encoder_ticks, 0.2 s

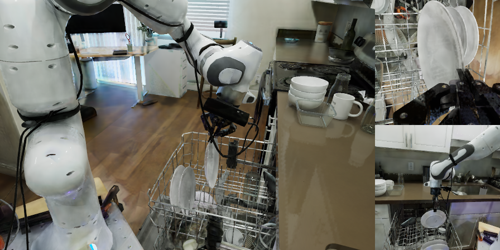R joints -12 2 9 -131 15 121 -47, 472 27 39, -16 23 -96, -57 77 28, 5. Camera -30 -507 493, 52 71 -48, 81 -59 1
1913,2065,2154,561,2219,3428,1513,5

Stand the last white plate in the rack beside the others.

1905,2097,2146,601,2236,3374,1496,0
